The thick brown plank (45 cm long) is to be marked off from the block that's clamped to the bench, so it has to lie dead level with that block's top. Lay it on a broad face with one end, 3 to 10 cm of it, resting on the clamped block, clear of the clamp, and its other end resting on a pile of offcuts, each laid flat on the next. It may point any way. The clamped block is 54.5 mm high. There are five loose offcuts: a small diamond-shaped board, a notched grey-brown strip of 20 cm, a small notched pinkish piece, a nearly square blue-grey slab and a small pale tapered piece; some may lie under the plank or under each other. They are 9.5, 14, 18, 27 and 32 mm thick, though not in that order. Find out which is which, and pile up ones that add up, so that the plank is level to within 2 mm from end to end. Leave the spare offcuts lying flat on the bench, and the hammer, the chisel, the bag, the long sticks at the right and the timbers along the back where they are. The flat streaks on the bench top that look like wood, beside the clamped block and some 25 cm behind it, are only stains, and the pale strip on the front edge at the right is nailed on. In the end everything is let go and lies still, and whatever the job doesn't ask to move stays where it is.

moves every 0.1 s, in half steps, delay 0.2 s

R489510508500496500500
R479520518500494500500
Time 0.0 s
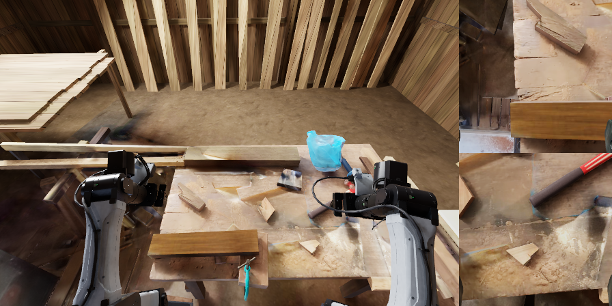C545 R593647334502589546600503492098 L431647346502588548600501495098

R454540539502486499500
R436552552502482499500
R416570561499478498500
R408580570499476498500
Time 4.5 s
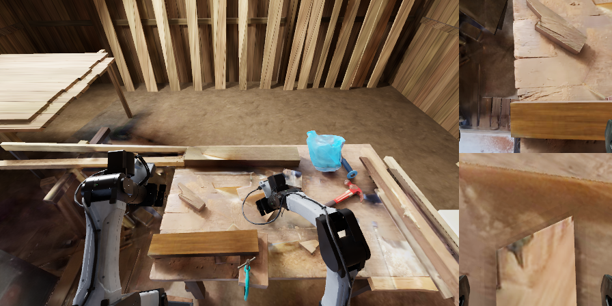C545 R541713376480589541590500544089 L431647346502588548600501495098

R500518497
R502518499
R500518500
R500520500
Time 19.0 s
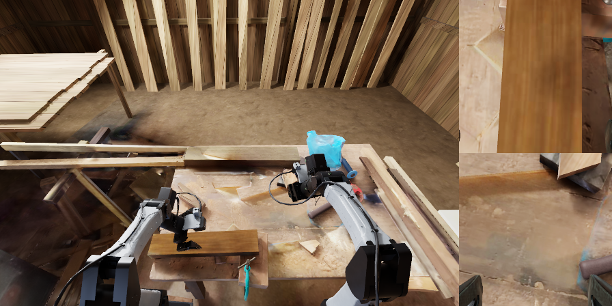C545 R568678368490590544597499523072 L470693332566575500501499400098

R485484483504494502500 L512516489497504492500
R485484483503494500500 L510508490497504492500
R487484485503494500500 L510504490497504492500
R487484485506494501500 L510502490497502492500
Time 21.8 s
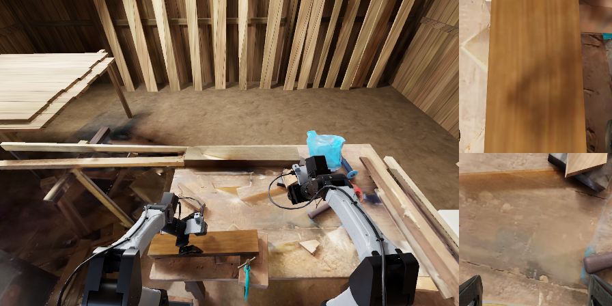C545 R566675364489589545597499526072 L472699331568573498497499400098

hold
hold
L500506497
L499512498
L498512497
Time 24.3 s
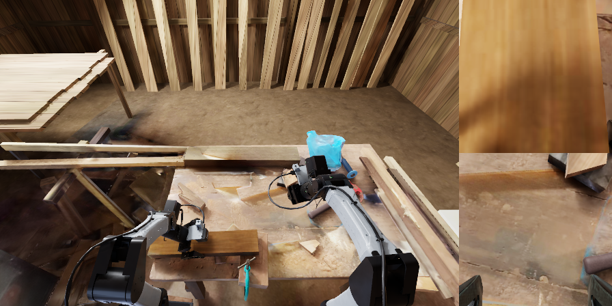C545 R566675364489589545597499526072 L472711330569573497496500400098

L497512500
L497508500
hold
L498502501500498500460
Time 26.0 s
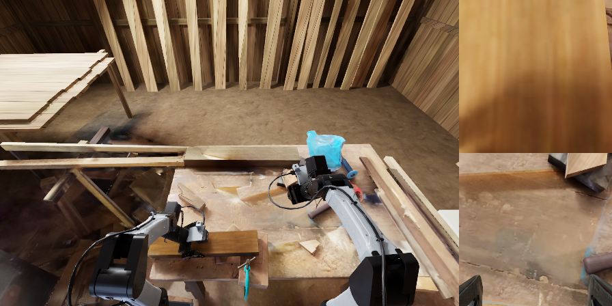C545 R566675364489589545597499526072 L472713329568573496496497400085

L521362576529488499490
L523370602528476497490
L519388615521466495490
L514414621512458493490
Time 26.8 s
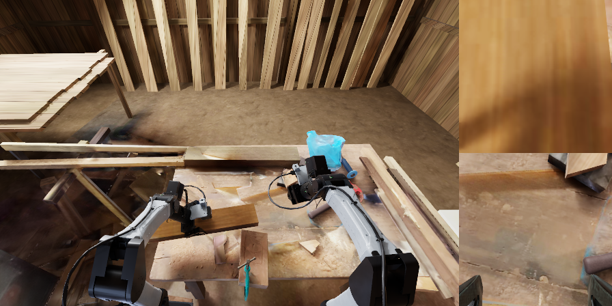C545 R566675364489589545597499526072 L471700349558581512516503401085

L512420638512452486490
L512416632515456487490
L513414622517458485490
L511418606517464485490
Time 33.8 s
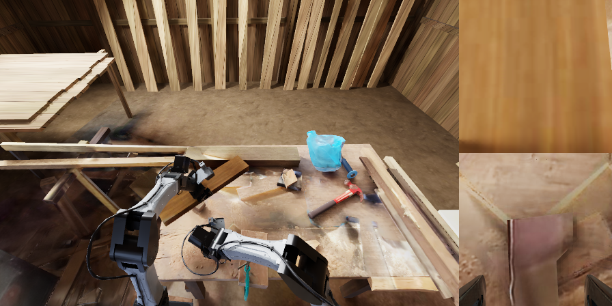C545 R486713331495590544599500511067 L471691385548578541560505420085

R500516497
R499518498
R499520498
R500522497
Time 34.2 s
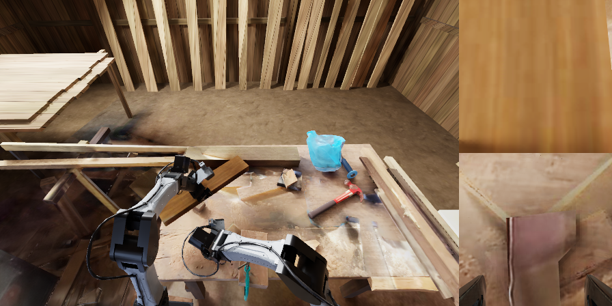C545 R486715330495590544599500511067 L471691385548578541560505420085

R500522497
R500522497
R499522498
R499520498
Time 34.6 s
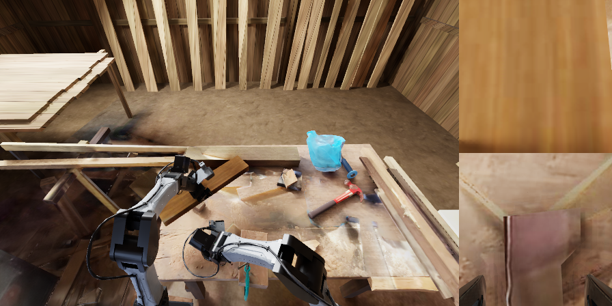C545 R486718330495590544599500511067 L471691385548578541560505420085

R499520498
R500520497
R500522497
R500522497
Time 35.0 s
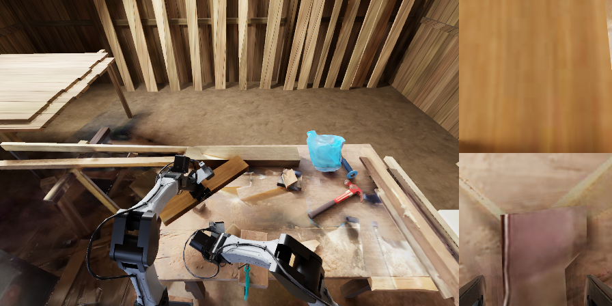C545 R486721330495590544599500511067 L471691385548578541560505420085

R502522499
R500522497
R500524497
R505530496
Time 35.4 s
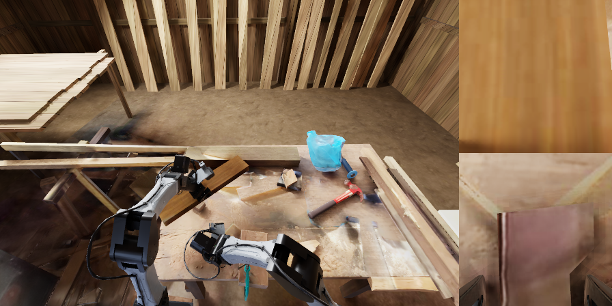C545 R486723330495590544599500511067 L471691385548578541560505420085

R500500500500500500500
R500500500500500500500
hold
hold
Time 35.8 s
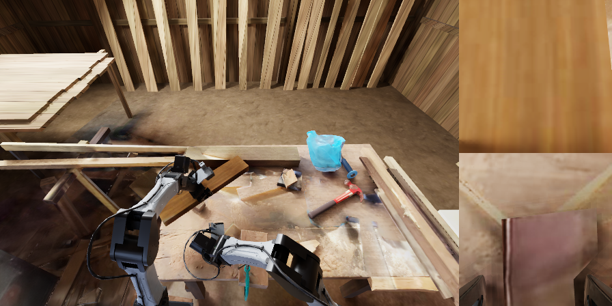C545 R485723331494588546599501511067 L471691385548578541560505420085

R500500500
R500498500
R500498500500500500494
R500498500500500500494
R500498500500500500488
R500498500500500500488
R500498500500500500488
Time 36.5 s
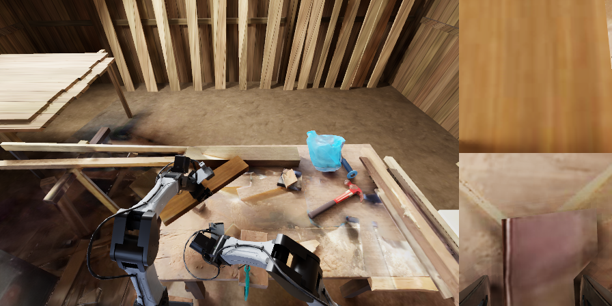C545 R485723331494588546599501511061 L471691385548578541560505420085

R500498500500500500488
R500498500500500500488
R500498500500500500488
R500498500500500500494
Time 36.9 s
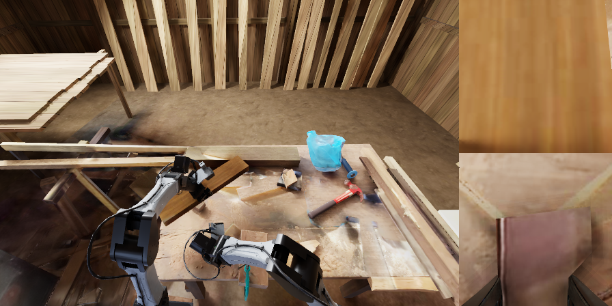C545 R485723331494588546599501511044 L471691385548578541560505420085

R500498500500500500494
R500498500500500500494
R500498500500500500504
hold
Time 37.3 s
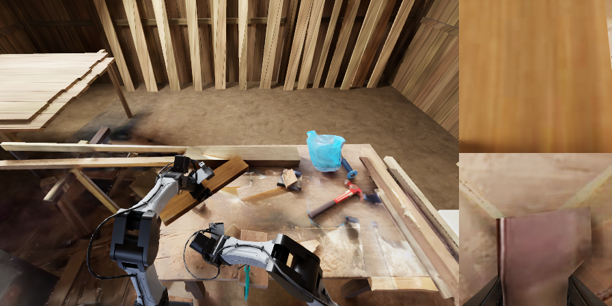C545 R485723331494588546599501511043 L471691385548578541560505420085

hold
R501482502
R501466504
R502438513
R501414522
R501390542504500512500
R504374559506500515500
R522380578506500515500
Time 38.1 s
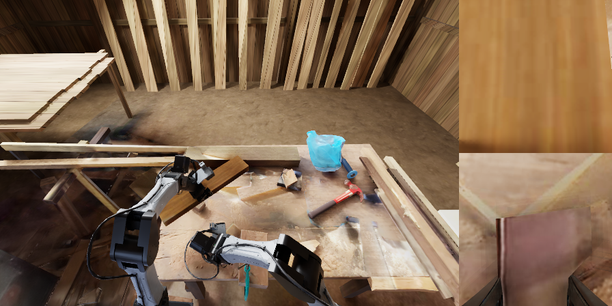C545 R489721330500590543599494511043 L471691385548578541560505420085

R534392584507498512500
R552410588505498511500
R561420590504498509500
R574436594504500509500
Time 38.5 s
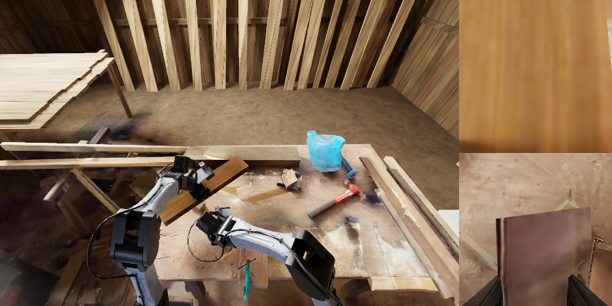C545 R494706341499589545600497508043 L471691385548578541560505420085

R580448595504500509500
R585458596506500508500
R587464595506500508500
R590468593506500508500
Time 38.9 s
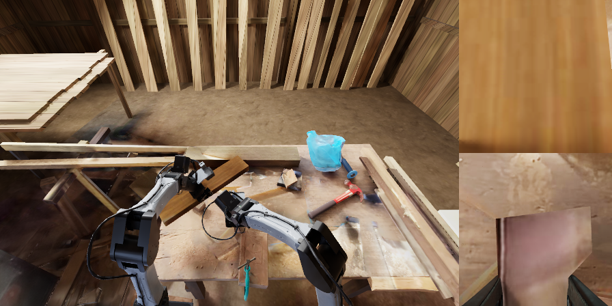C545 R509702355501590544600497504043 L471691385548578541560505420085

R590470593506500508500
R588470594508500507500
R585470599508500507500
R584476605508500507500
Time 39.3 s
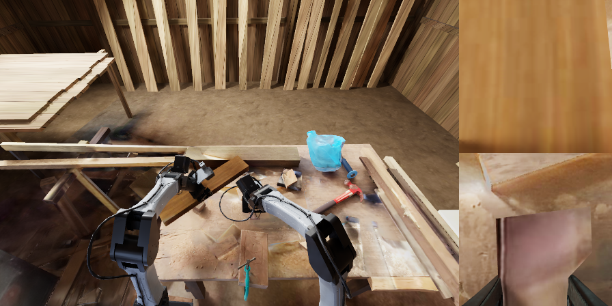C545 R524702367503590543600497499043 L471691385548578541560505420085

R587490602506500505500
R590496600504500505500
R590492600505500504500
R592490601505500504500
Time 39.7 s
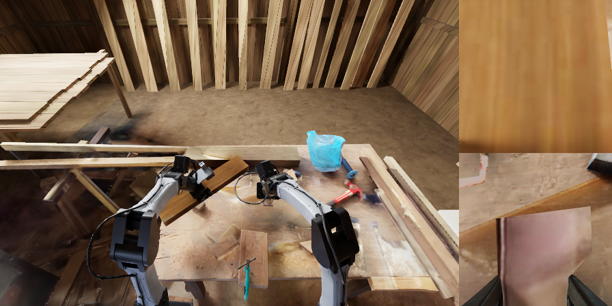C545 R543700384505589545600498492043 L471691385548578541560505420085

R594492598502500503500
R591494594502500503500
R592494591502500503500
R580498583505500504500
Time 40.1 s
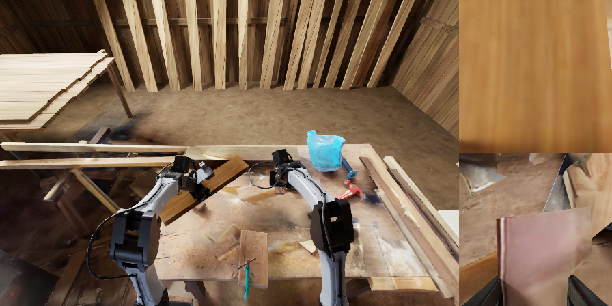C545 R559700399507589545599498488043 L471691385548578541560505420085

R571500577505500504500
R551514557505498504500
R536526546505496504500
R518528529504496505500
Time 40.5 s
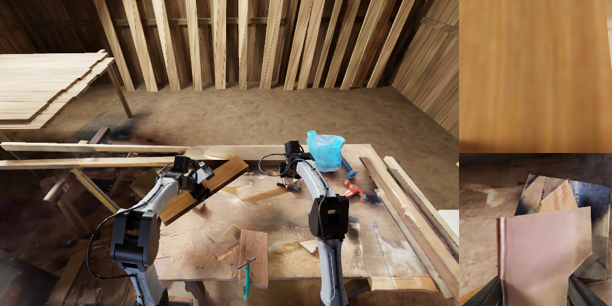C545 R572701410509589544599497484043 L471691385548578541560505420085

R511522525506496505500
R507506520508496504500
R508502511505498504500
R508506504
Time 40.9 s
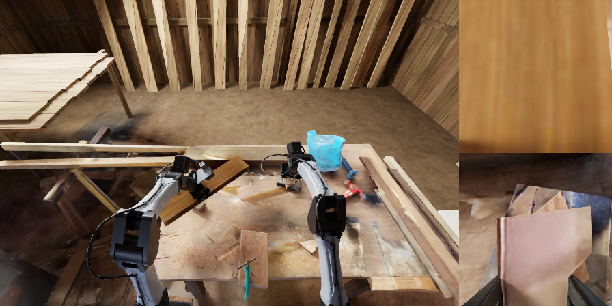C545 R575706415509589545599498484043 L471691385548578541560505420085

R509502506
R509500506
R508500507
R508500507
R508500507
R508500507
R508500507
R509500506
R507502502
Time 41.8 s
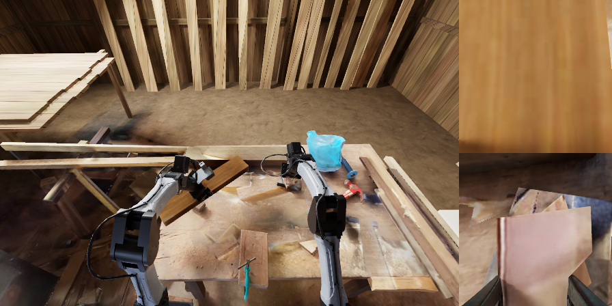C545 R575706415509589545599498485043 L471691385548578541560505420085

hold
hold
hold
hold
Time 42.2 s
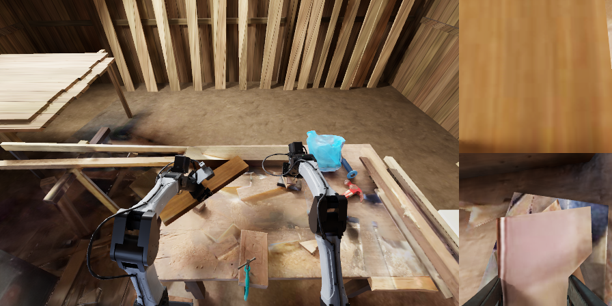C545 R576706416508588546599499485043 L471691385548578541560505420085

hold
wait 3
R500506500
R500512500
R500516500
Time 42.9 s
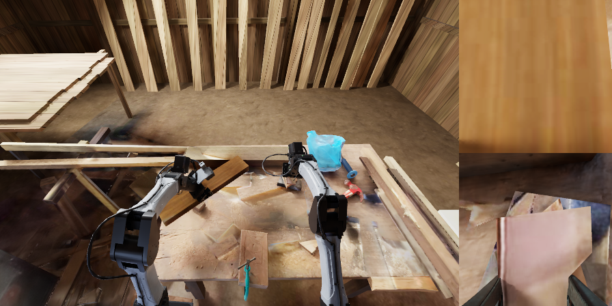C545 R576706416508588546599499485043 L471691385548578541560505420085

R500514500
R500514500
R502518499
R500518497
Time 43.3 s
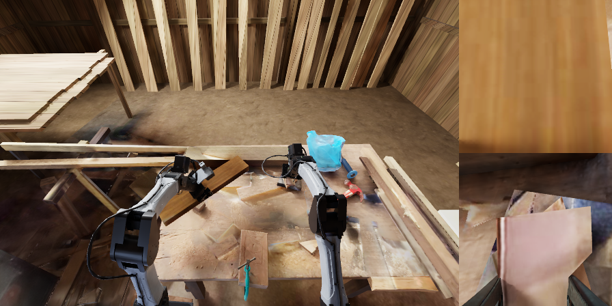C545 R576709416508588546599499485043 L471691385548578541560505420085

R502518499
R502516499
R500514500
R500516500
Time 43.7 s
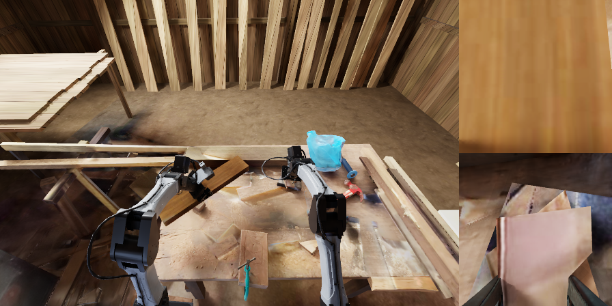C545 R576712416508588546599499485043 L471691385548578541560505420085

R500500500
R500500500500500500500
hold
hold
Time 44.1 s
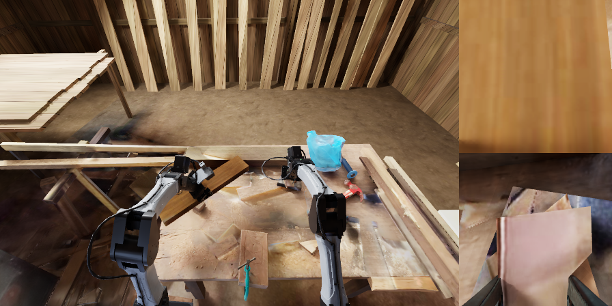C545 R576712417508588547599499485043 L471691385548578541560505420085

R500500500500500500522
R500500500500500500522
R500500500500500500513
hold
hold
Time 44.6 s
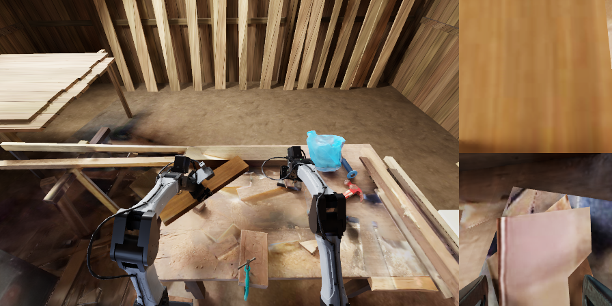C545 R576712417508588547599499485064 L471691385548578541560505420085

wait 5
R500484497
R499468496
R500442490
R502414489504498499500
R506394474512490499500
R510374460520482500500
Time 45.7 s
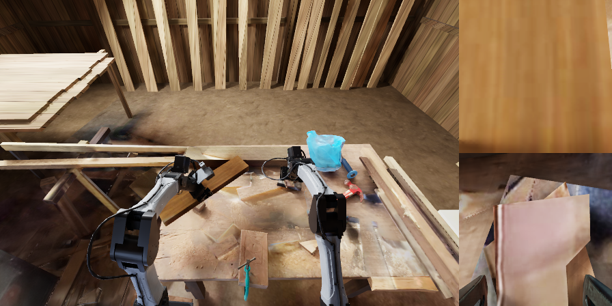C545 R576713414508590543599498485065 L471691385548578541560505420085

R522362425526468501508
R530370399527458500508
R531386376524448499509
R524396371523442501506
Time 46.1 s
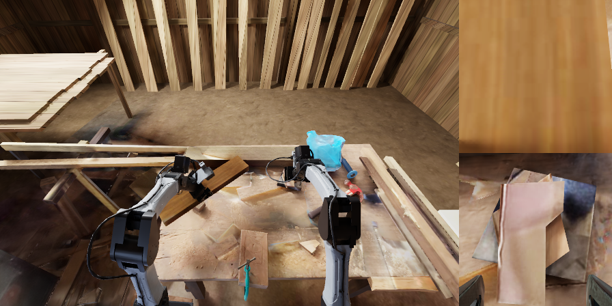C545 R578702407504588548600499492069 L471691385548578541560505420085

R517402371524438502508
R512402375525436504505
R509402374526434506507
R504404370526432506506
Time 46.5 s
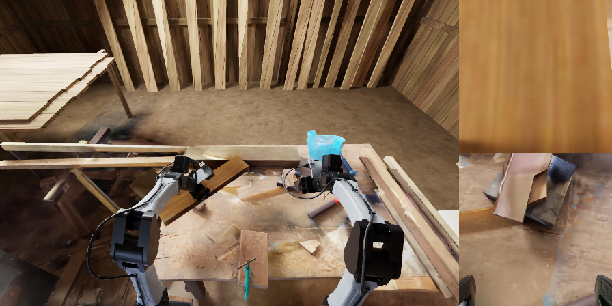C545 R587685382489582556598501518082 L471691385548578541560505420085

R500410378528434507507
R496414389528436507505
R493424406528440507505
R496422424532446506500
